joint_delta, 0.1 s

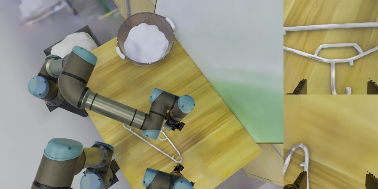R joints 42 -96 125 -119 -90 -161, 366 -506 149, 0 0 -100, -91 -41 0, 87. L joints 36 -46 56 -97 -104 -73, 507 -267 152, -23 -9 -97, -35 94 0, 88. Camera 335 -272 1276, 12 20 -97, 84 -55 -1

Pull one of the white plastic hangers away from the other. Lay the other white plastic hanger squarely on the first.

R500500500500500500501 L499498498504500499499
